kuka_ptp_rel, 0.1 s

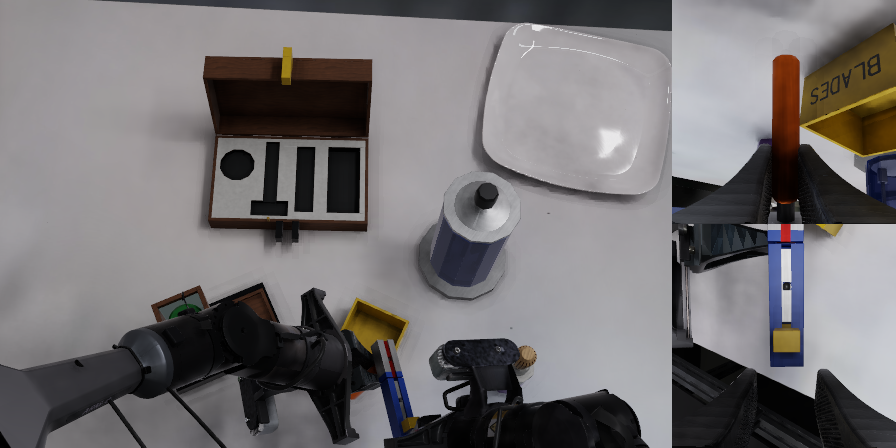R joints 32 64 -34 30 52 4, 131 -115 142, 4 46 -89, 20 -87 -45, 31. L joints -47 104 -51 -67 23 -99, 212 -56 78, 8 -63 -77, 95 29 -14, 14. Camera 8 -37 985, 38 3 -92, 8 -100 0

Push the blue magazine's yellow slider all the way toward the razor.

R: PTP_REL {A1 -0.25, A2 -0.04, A3 0.13, A4 0.12, A5 0.01, A6 -0.35}
R: GRIP(0.0)
L: GRIP(0.0)
